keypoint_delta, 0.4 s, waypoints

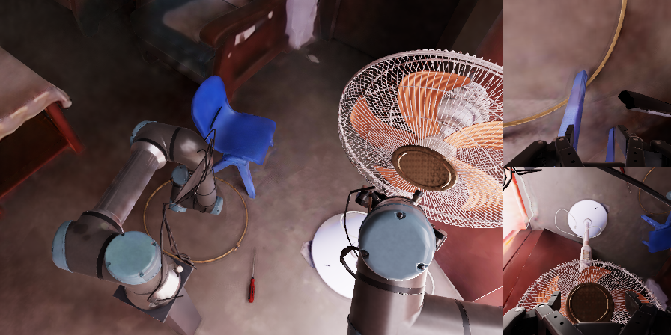R 271 601 294, 39 77 50, -79 0 61, 88. L -259 1491 957, 9 79 61, -67 -41 62, 60. Camera 1676, 0 84 54, 100 0 0

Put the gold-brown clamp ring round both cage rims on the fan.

R500500500 L519577498506488508483499507
